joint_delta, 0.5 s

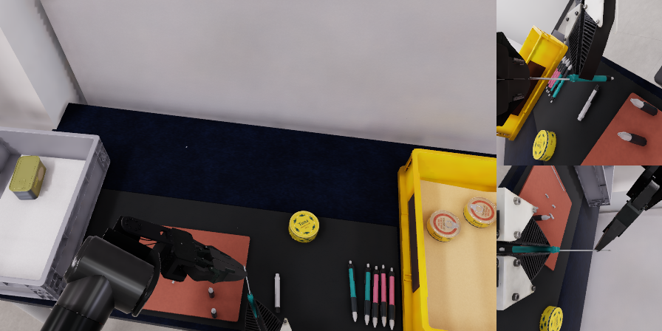R joints 0 -20 59 -63 -20 -33 -19, 422 14 88, 85 47 -24, 49 -87 0, 10. L joints -17 11 -13 -84 167 -42 73, 462 48 176, 11 -81 -58, 84 39 -38, 1. Camera 167 -16 1001, 54 9 -83, 16 -99 0

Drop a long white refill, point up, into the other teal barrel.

R500500500500500500500490 L521487499558505569470499
